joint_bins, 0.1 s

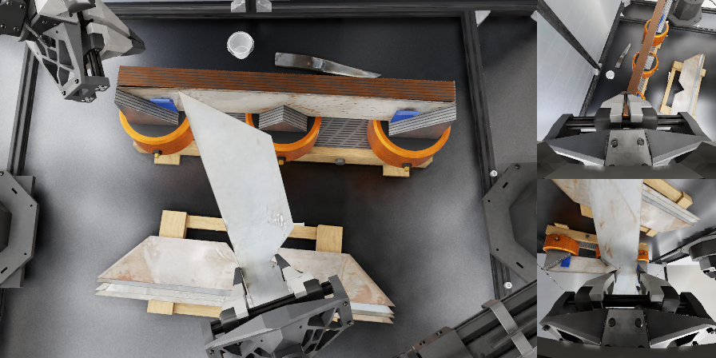R joints 27 26 -18 -45 93 -78, -86 -6 229, 69 24 -68, -31 95 1, 44. L joints 38 -22 29 -16 44 31, 197 149 265, 24 -62 -75, -96 -27 -8, 0. Camera -129 -23 805, 26 1 -97, -1 -100 -1

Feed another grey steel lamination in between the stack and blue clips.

129 128 130 122 131 144 118 128 128 128 128 128 128 0
